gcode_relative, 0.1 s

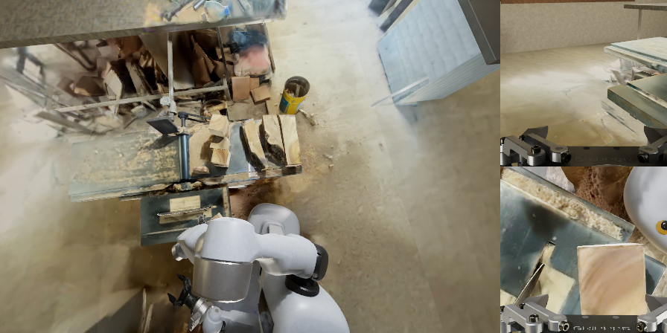R 409 -148 112, 0 1 -100, -74 67 0, 101. L 538 209 99, 94 -17 -29, -18 -98 0, 102. Camera 233 -394 968, 3 -15 -99, -97 -22 0

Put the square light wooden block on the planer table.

T1 G91 G1 X-0.7 Y2.8 Z0.9 A-0.3 B-0.2 C0.2 S101.8
